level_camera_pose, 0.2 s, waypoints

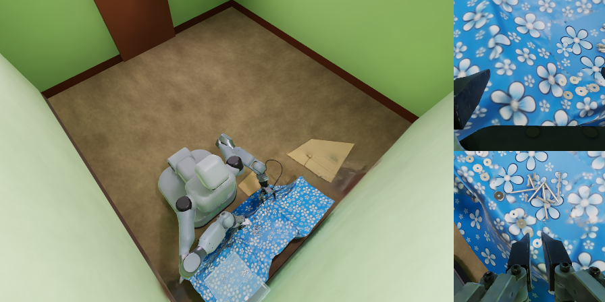R 135 1714 308, 46 88 5, 10 0 -100, 12. L 337 1752 486, 31 59 -75, -91 -4 -41, 101. Camera 1860, 0 88 48, 100 0 0
R534929327546588505510500400012 L584938371531559425409496459101

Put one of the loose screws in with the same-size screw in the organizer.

R536931326546589504509500400012
